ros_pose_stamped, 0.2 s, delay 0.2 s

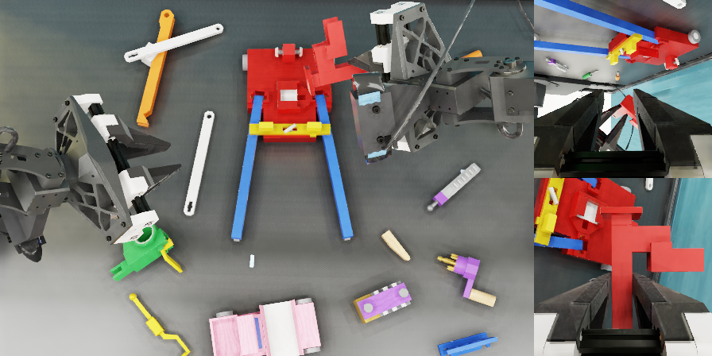R 168 -97 130, 43 59 -69, 73 23 65, 16. L 51 119 137, 34 -62 -71, 87 49 -1, 23. Camera -149 -10 780, 27 2 -96, 3 -100 -1
right_pose: {position: {x: 0.1683, y: -0.0966, z: 0.1297}, orientation: {x: 0.481, y: 0.782, z: 0.395, w: 0.033}}
right_gripper: {position: 0.0157}
left_pose: {position: {x: 0.0510, y: 0.1190, z: 0.1372}, orientation: {x: 0.468, y: 0.798, z: -0.195, w: 0.326}}
left_gripper: {position: 0.0234}

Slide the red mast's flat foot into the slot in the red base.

right_pose: {position: {x: 0.1688, y: -0.0882, z: 0.1399}, orientation: {x: 0.331, y: 0.841, z: 0.423, w: 0.062}}
right_gripper: {position: 0.0000}
left_pose: {position: {x: 0.0510, y: 0.1189, z: 0.1374}, orientation: {x: 0.468, y: 0.798, z: -0.194, w: 0.326}}
left_gripper: {position: 0.0237}
